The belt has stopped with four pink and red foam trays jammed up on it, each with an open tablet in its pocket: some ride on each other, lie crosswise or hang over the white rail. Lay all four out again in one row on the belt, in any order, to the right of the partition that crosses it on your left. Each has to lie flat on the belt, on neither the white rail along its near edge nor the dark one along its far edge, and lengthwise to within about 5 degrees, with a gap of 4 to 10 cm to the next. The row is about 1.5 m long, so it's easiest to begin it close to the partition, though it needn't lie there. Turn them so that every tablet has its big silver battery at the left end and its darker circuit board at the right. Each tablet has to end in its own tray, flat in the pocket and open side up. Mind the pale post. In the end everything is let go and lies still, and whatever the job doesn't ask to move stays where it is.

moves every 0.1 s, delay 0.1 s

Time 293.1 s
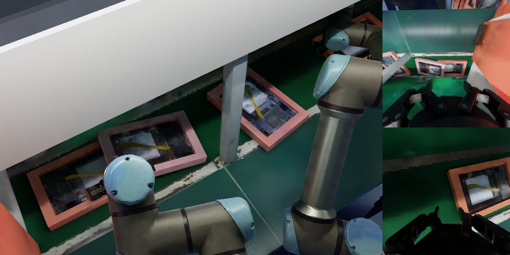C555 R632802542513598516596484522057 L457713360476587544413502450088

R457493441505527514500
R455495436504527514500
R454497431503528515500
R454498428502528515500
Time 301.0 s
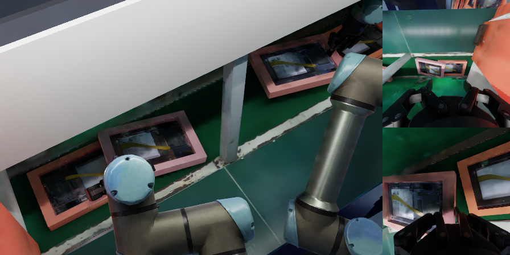C555 R633796540472596490590530532036 L457713360476587544413502450088

R476528517499482501490
R484518510499489501490
R493509504499495501490
R498503500
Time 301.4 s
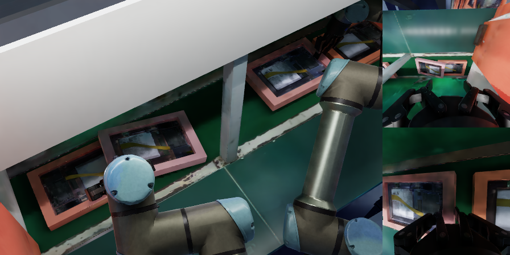C555 R626805545474595484581531550036 L457713360476587544413502450088

hold
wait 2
R499505500
R500510500
R500513500
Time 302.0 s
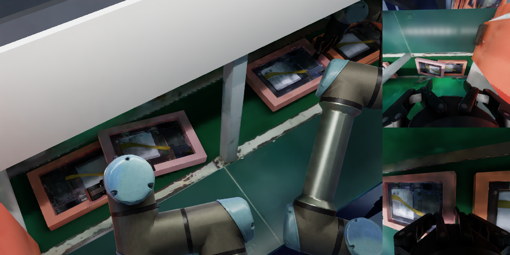C555 R625806546473595483580531550036 L457713360476587544413502450088

R500514499
R500513499
R500513499
R500509500
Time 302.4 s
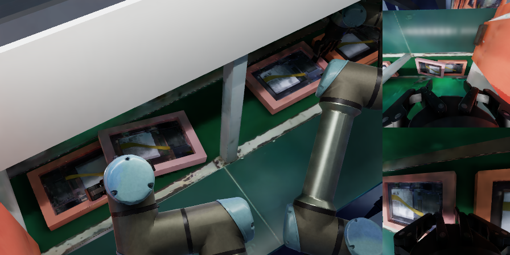C555 R625811545473595483580531550036 L457713360476587544413502450088

R500508500
R500507500
R500505500500500500522
R500503499500500500522
